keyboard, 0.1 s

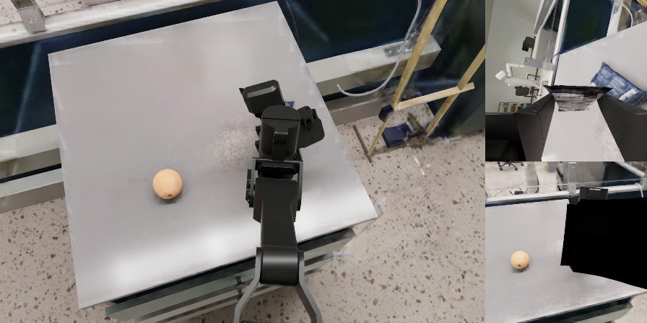R 57 649 417, 5 39 92, 32 86 -39, 50. Camera 764, -1 91 42, 100 1 0

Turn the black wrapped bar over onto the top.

> a20 f2 w10 i2 q4 l9 x4
